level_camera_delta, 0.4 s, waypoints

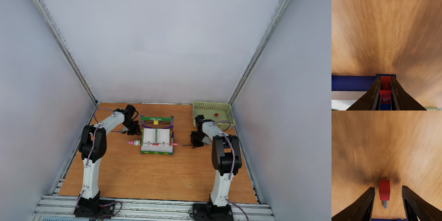R 188 875 415, -19 98 -2, 8 -1 -100, 38. L -187 861 491, 36 93 -2, 6 0 100, 13. Camera 895, 0 77 63, 100 0 0

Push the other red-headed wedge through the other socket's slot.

R500506505502501500499 L500500500499499500487
